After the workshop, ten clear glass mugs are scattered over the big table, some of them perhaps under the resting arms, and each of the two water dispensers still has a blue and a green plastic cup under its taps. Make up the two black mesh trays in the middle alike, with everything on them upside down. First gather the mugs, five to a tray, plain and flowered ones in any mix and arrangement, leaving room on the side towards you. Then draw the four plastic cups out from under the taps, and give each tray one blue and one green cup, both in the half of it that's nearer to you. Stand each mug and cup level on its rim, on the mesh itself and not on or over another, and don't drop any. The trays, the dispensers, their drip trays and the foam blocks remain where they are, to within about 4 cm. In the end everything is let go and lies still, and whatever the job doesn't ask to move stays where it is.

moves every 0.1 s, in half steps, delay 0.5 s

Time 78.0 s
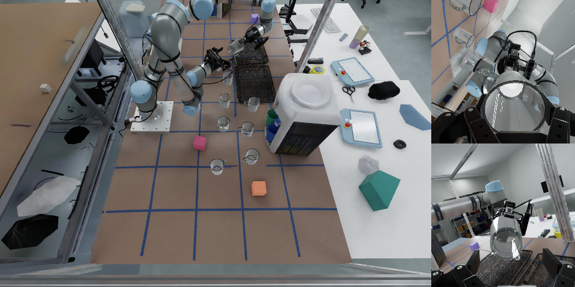C561 R519680508571500571567532433087 L530679520430501429538415462073

hold
hold
hold
hold
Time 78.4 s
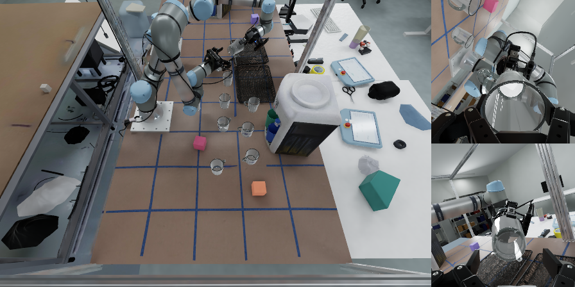C561 R519680508571500571567532433087 L530679519430500429538416462073

hold
R508500508 L492500492
R516500516 L484500484
R525500523 L475500475
R525500523 L473494473
R520500522 L477494476
R516500518 L482494482
R510500512500500500460 L488494488
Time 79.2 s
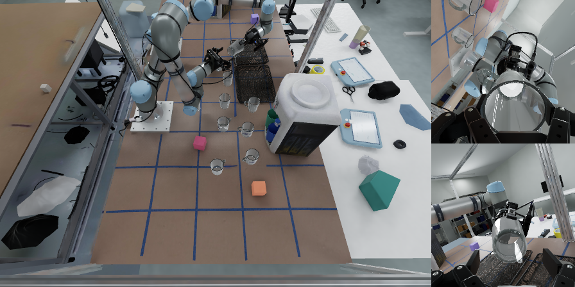C561 R519680508571500571567532433087 L530680518430500429539416461073

R506500506500500500460 L492494492
R502500504500500500460 L496494496
L498496496
R500500502500500500460 L498496498
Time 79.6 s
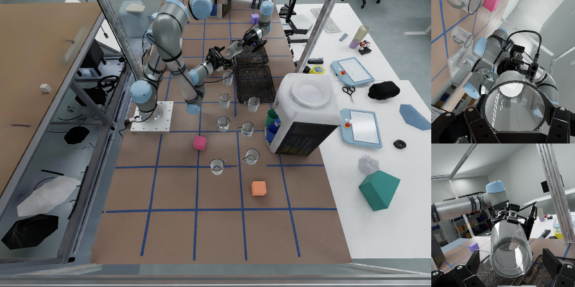C561 R522680510571500571567532433087 L527680516430500429539416461073

R500500500500500500460
R500500500500500500460 L500498500500500500514
R500502500500498500460 L500498500500500500514
R492502492 L508498508500500500514
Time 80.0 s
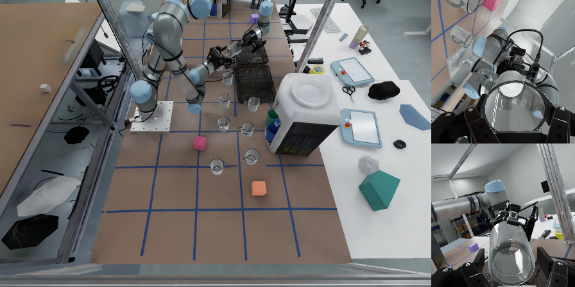C561 R523680511571500571567533433068 L526680515430500429539416461073

R484502484 L516498516500500500514
R475500475 L525498525500500500511
R469500469 L533502533
R473500467498500504490 L535506535
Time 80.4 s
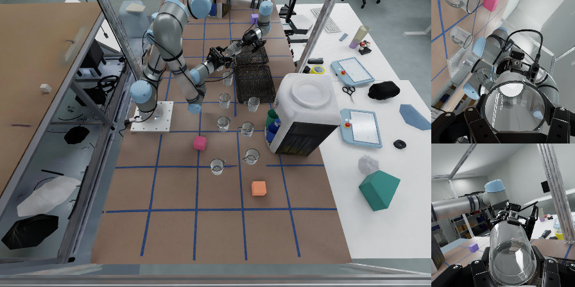C561 R523679511571500571567532433061 L526680515430500429539416461073

R477504464498500506490 L537506537500500498500
R495508468496502512490 L527514537506500484500
R509514474494502518490 L519520538511502470500
R524518479492502522490 L507528534519502456500
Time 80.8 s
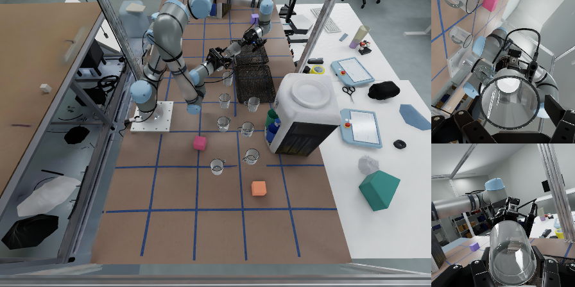C561 R521680510570500571567533434061 L527679516430500429538416461087

R532520481493502526490 L497528532523504447500
R536522483491502528490 L491530528525504441500
R538522485491502528490 L487532526527506439500
R538524485491502528490 L487532524527508437500
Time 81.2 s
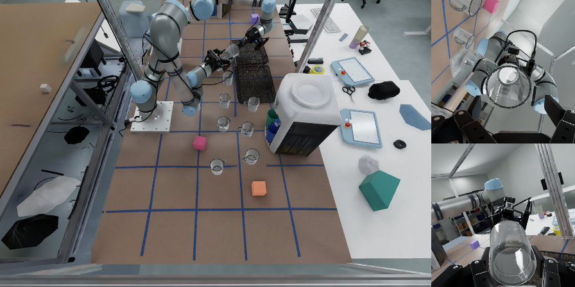C561 R519681506570503571566534433061 L531679520430502429537416461087

R538522485491502528490 L485532524527510437500
R538522487491502526490 L484532522527512439500
R538522487491502526490 L485532524529512439500
R538522487491502526490 L485532524529514439500
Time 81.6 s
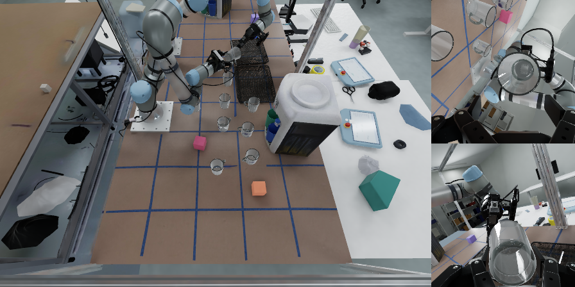C561 R523683504570512570562539432061 L530683523431522431519414453087

R540522487491504526490 L487532524531514439500
R540522487491504526490 L487532524531516441500
R540520487491504528490 L487532524531518441500
R540520485491504528490 L487532524533520443500
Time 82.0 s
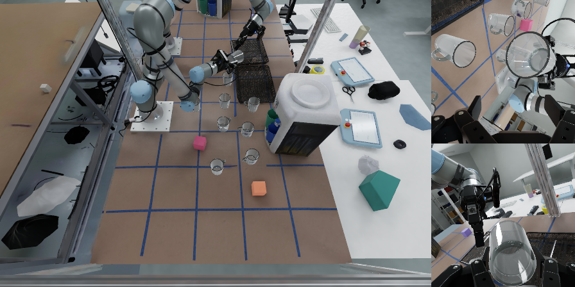C561 R528687502568525569555544429061 L528687526438550439491419443087

R538520485491506528490 L487532526533520443500
R538520485491506526490 L485534526535520445500
R538520485491506526490 L485534528535522447500
R540520487491506526490 L483534528533522451500
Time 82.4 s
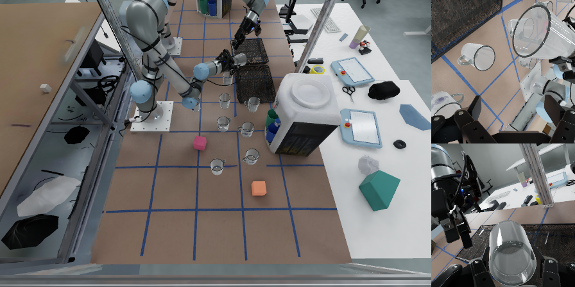C561 R532689500566534567550546427061 L526690529448568449471430435087

R540520487489506526490 L483534528533520453500
R540520487489508526490 L483534528531520459500
R540520485489508526490 L481534528529518461500
R540520485489508524490 L481534528527516465500
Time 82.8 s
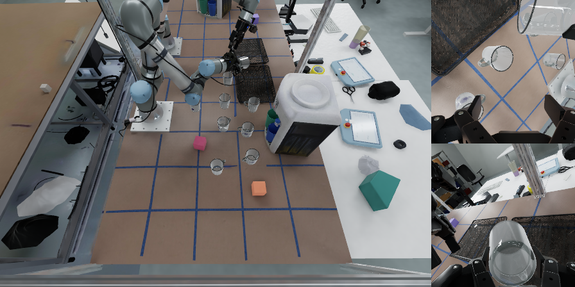C561 R537692498563544564542549424061 L524694532463585463451448430087

R540520485489508526490 L481534528525514471500
R540520485489508526490 L481534528521514476500
R540522485489508526490 L481536528520512478500
R540522487491508526490 L481534528518512480500
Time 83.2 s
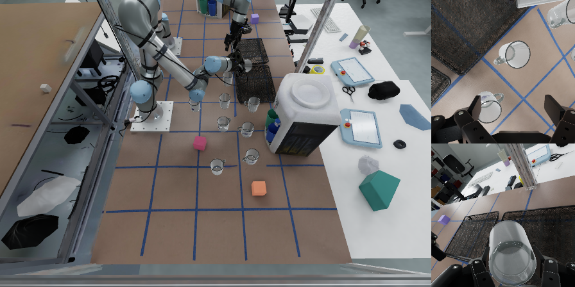C561 R542695497559554560535550421061 L522698535478595478436469430087

R540522487489510524490 L479534528516510484500
R540522487489510524490 L479534528514508486500
R540522485489510524490 L479534528512506490500
R540522485489510524490 L479534526510504492500
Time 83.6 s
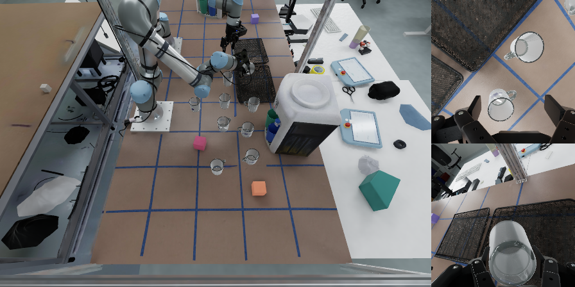C561 R547698495555563555526550417061 L519702538489599489429485432087

R540522485489510524490 L479534526506504494500
R540522485489512524490 L479534526504502496500
R540522485489512524490 L477536527
R540522485489512524490 L479534526
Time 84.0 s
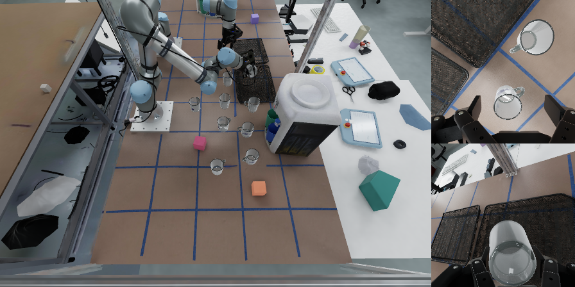C561 R552701493550571550518548414061 L516706541496600496425495434087

R540522485487512524490 L479534526
R540522485487512524490 L479534528
R540522485487512524490 L479534528
R540522485486512522490 L479534528
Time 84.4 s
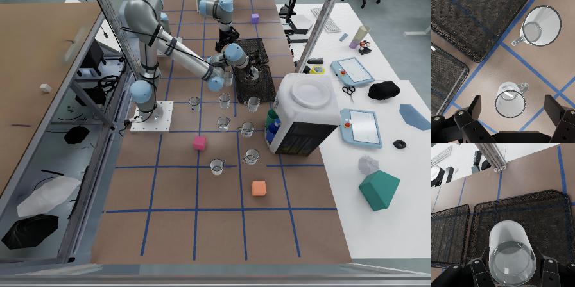C561 R556703492544578544509545411061 L513710544499600499424499435087

R540522485486512522490 L479534526
R540522485486512522490 L479536526
R540522485486512522490 L479536526
R540522485486512522490 L479534526
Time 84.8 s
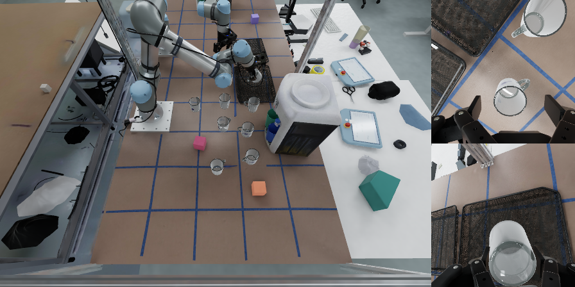C561 R561706490538585538500541409061 L510714547500600499424499435087

R540522485484514522490 L481532524
R540522485484514522490 L482528522
R540522485484514522490 L484526520
R540520485484514520490 L486524520
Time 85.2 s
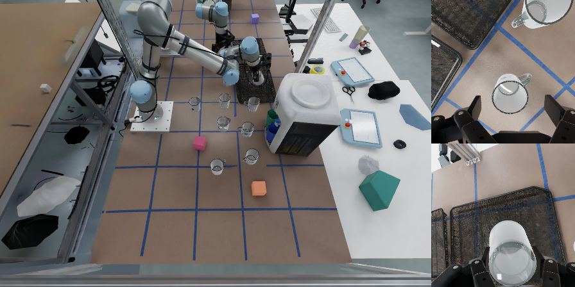C561 R566709488531590531492535407061 L507718550500600499424499435087

R540522485484514520490 L490518516
R540524485484514520490 L494512512
R540524485484512520490 L498506508
R540526485484512520490 L502504504
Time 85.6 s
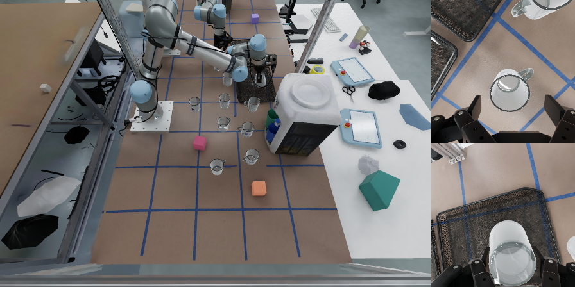C561 R571712486524594524484528405061 L504722553500600499424499435087

R538524487484512518490 L502502502
R536528487484512516490
R534530487484512516490
R532532487486512514490
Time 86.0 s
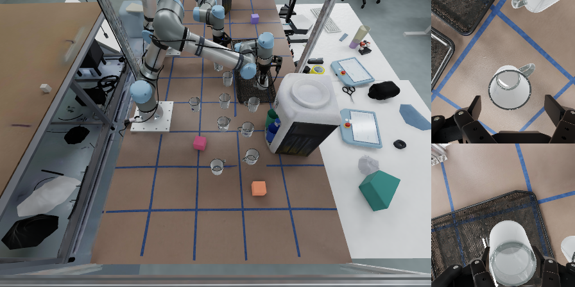C561 R575715485516597516476520405061 L503724555500600499424499435087

R530534489486512514490
R528532489488510512490
R522526492490508510490
R516526494494506508490
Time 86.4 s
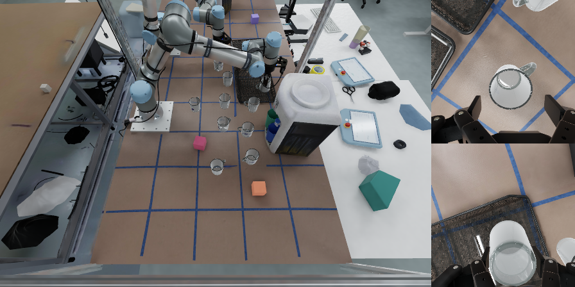C561 R580718483509599509470512405061 L503724555500600500424500435087

R510526496496504504490
R506528498
R504528498
R504526500
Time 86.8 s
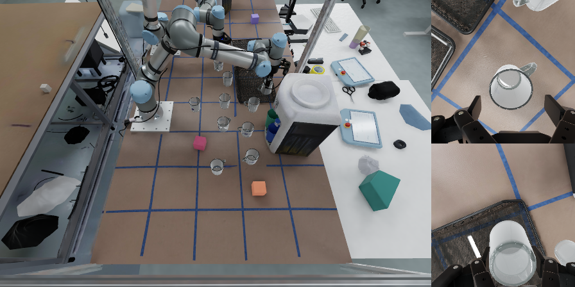C561 R583722482503600503465504406061 L503724555500600500424500435087

R502524500
R502524500498500502490
R502522500
R502520498
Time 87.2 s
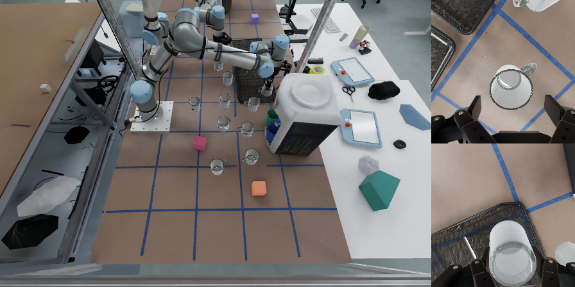C561 R585725481501600501463501407061 L503724555500600500424500435087

R502516498
R502514498
R502512500
R502510500
